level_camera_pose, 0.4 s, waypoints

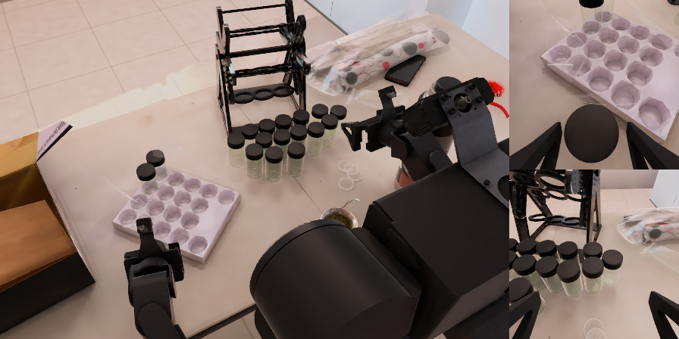R 251 715 766, -43 38 82, 89 2 45, 99. L -208 804 467, -19 58 79, 97 0 23, 57. Camera 897, 0 76 65, 100 0 0
R563679441457538582589502545099 L448701367481558579597500523057

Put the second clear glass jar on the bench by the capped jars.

R563679442 L446690372481558579597500524058
